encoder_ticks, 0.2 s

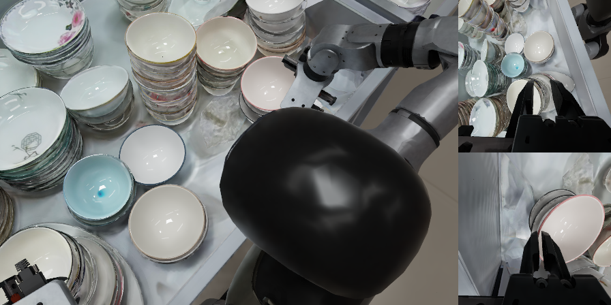R joints -63 -114 81 -24 11 -1 45, 201 -280 120, 20 4 -98, 95 24 21, 4. L joints -64 120 -58 -2 -54 -31 -83, 195 222 256, 14 -57 -81, -92 24 -32, 25. Camera 21 116 759, 28 -31 -91, -74 -67 0
1327,748,2973,1769,2168,2041,2561,4,1325,3415,1383,2020,1429,1697,1101,25

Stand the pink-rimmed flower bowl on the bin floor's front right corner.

1322,740,2968,1748,2185,2076,2567,0,1325,3415,1383,2020,1429,1697,1101,26
